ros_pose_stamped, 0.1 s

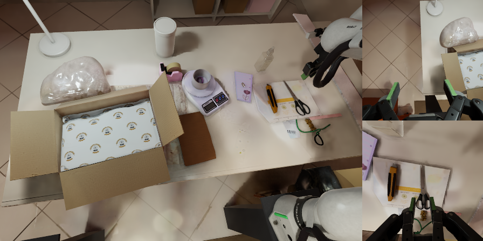R 517 -678 144, 0 0 -100, 20 -98 0, 34. L 352 542 412, 49 1 -87, 1 -100 0, 91. Camera 109 -14 809, 37 -13 -92, -16 -98 8
right_pose: {position: {x: 0.5173, y: -0.6779, z: 0.1436}, orientation: {x: -0.995, y: -0.099, z: 0.002, w: 0.002}}
right_gripper: {position: 0.0340}
left_pose: {position: {x: 0.3524, y: 0.5415, z: 0.4118}, orientation: {x: -0.968, y: -0.004, z: -0.251, w: 0.003}}
left_gripper: {position: 0.0906}

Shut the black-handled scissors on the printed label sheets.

finished: true
